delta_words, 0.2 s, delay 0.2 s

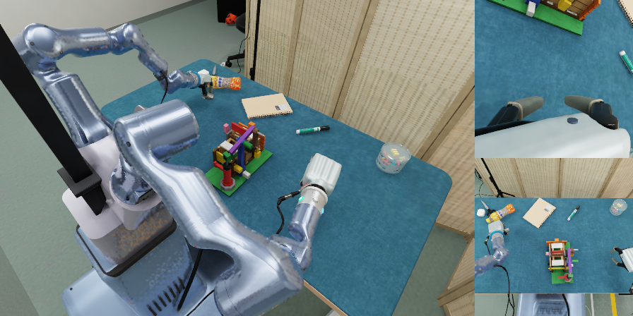R 202 615 506, -16 82 55, 48 -42 77, 25, tips -6 72 133, -4 121 140, -12 86 85, -30 85 81, -49 91 78. L -133 733 1072, 23 97 -4, 19 0 98, 29, tips -8 68 135, -6 122 142, 5 86 86, 23 87 81, 41 93 79. Camera 780, 0 73 68, 100 0 0

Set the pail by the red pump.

R right 0 tipaway 0 open 5t500500500i500500500m500500500 L down 1 near 1 tipaway 0 close 29r500500500
